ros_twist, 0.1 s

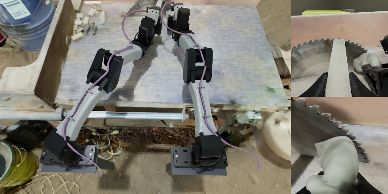R 751 -189 28, 92 14 -36, 15 -99 0, 33. L 677 -81 105, 97 -24 -4, -24 -97 -2, 23. Camera -63 -41 726, 41 0 -91, 2 -100 0

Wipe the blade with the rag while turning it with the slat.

right_twist: {linear: {x: 0.000, y: 0.000, z: 0.000}, angular: {x: 0.00, y: 0.00, z: 0.00}}
right_gripper: {position: 0.000}
left_twist: {linear: {x: -0.003, y: -0.043, z: -0.015}, angular: {x: 0.01, y: 0.08, z: -0.03}}
left_gripper: {position: 0.000}
